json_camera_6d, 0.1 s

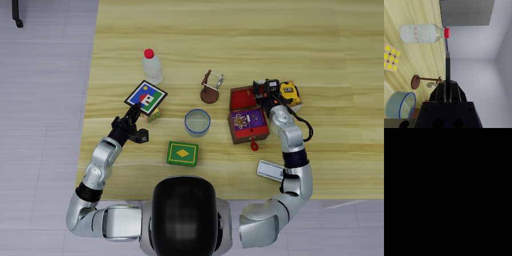R 211 -139 923, -16 -75 64, -99 15 -7, 36. L -152 -61 856, 41 -77 48, 9 -49 -87, 6. Camera 975, 2 -35 -94
{"right": {"position": [0.211, -0.139, 0.923], "rotation": [0.048, 0.640, 0.767, -0.986, 0.153, -0.066], "gripper": 0.036}, "left": {"position": [-0.152, -0.061, 0.856], "rotation": [-0.907, -0.401, 0.128, 0.094, -0.489, -0.867], "gripper": 0.006}}

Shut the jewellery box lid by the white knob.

{"right": {"position": [0.211, -0.139, 0.923], "rotation": [0.048, 0.640, 0.767, -0.986, 0.154, -0.066], "gripper": 0.033}, "left": {"position": [-0.151, -0.061, 0.856], "rotation": [-0.907, -0.402, 0.128, 0.094, -0.488, -0.868], "gripper": 0.000}}
